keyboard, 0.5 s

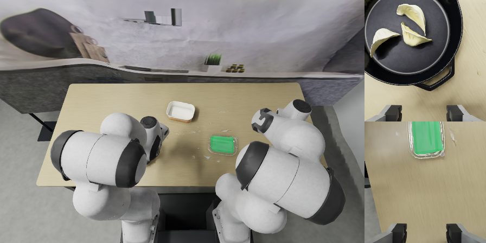R 431 935 435, -1 100 0, 24 0 97, 42. L -149 1035 423, 0 100 -1, 54 1 84, 46. Camera 1142, -1 87 49, 100 1 0

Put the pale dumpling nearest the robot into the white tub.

R> z2 L> a79 f11 s19 k1 e30
